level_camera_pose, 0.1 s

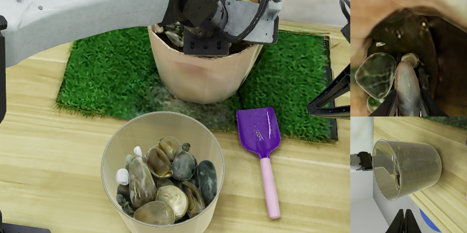R 184 517 291, -81 59 -2, 59 80 10, 4. L 65 593 477, 21 85 49, -4 51 -86, 21. Camera 740, 0 88 47, 100 0 0
R546629323419559498559580510004 L516648369521585549496551414021

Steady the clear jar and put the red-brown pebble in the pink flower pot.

L516648369521585549496551414034
